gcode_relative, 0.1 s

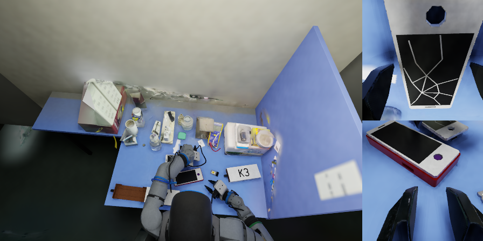R 200 -101 38, 52 73 -44, 81 -58 0, 29. L 321 51 22, -1 16 -99, -100 -5 0, 80. Camera 6 42 1026, 50 2 -87, 8 -100 2

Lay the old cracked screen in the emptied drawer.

T1 G91 G1 X0.0 Y0.0 Z0.0 A0.0 B0.0 C0.0 S30.0
T2 G91 G1 X0.0 Y0.0 Z0.0 A0.0 B0.0 C0.2 S77.5
